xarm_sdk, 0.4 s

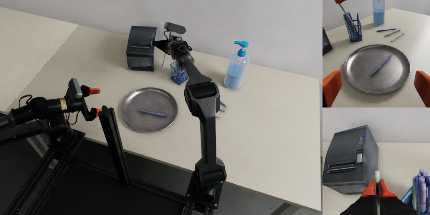R 498 31 219, 69 43 -57, 32 -90 -29, 5. L 127 177 190, 68 -66 -31, -70 -71 -3, 99. Camera -398 -278 1019, 56 21 -80, 36 -93 0
right.set_servo_cartesian([498.1, 31.3, 218.7, -153.0, -49.9, -1.7])
right.set_gripper_position(45)
left.set_servo_cartesian([127.3, 177.3, 190.3, -174.6, -71.6, -49.7])
left.set_gripper_position(839)

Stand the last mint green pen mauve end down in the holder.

right.set_servo_cartesian([536.8, -11.7, 266.6, -152.7, -80.5, -0.4])
right.set_gripper_position(0)
left.set_servo_cartesian([127.4, 177.3, 190.2, -174.5, -71.5, -49.8])
left.set_gripper_position(850)
